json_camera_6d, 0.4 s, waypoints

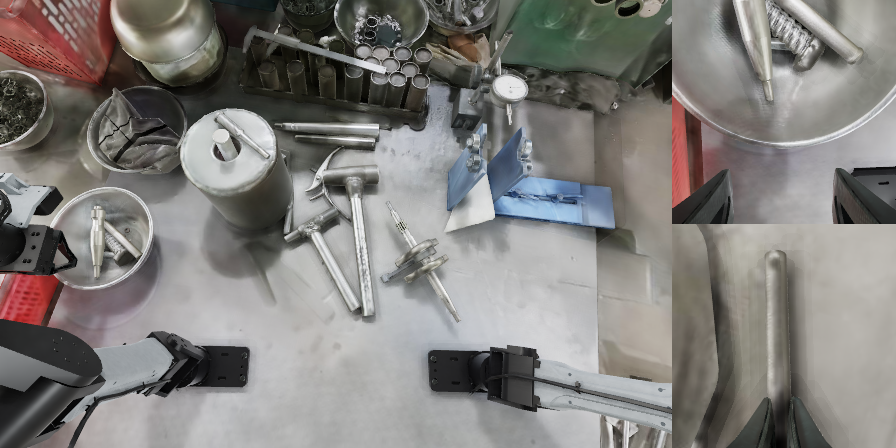R 679 409 630, 24 70 67, -97 17 18, 10. L -450 58 582, 2 31 95, 100 3 -3, 50. Camera 730, -1 -30 -95
{"right": {"position": [0.679, 0.409, 0.630], "rotation": [-0.016, 0.691, -0.722, -0.969, 0.166, 0.181], "gripper": 0.010}, "left": {"position": [-0.450, 0.058, 0.582], "rotation": [0.042, -0.950, 0.310, 0.999, 0.034, -0.029], "gripper": 0.050}}

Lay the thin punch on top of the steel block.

{"right": {"position": [0.665, 0.379, 0.570], "rotation": [-0.009, 0.693, -0.721, -0.972, 0.163, 0.169], "gripper": 0.000}, "left": {"position": [-0.450, 0.058, 0.582], "rotation": [0.042, -0.949, 0.313, 0.999, 0.034, -0.032], "gripper": 0.050}}
